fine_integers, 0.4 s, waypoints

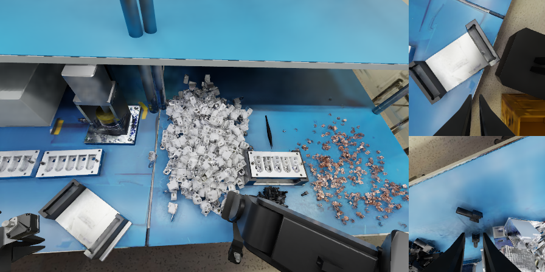R 511 -212 13, 20 -8 -98, 38 92 1, 22. L 452 205 133, 11 -32 -94, -94 -34 0, 9. Camera 432 -68 553, 50 -10 -86, -7 -99 8
51056,-21195,1329,5726,28682,-516,2180,45201,20467,13326,23853,-16645,4171,913

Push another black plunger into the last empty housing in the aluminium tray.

51017,-21107,1253,5726,28685,-393,159,45199,20478,13319,23876,-16636,4163,920
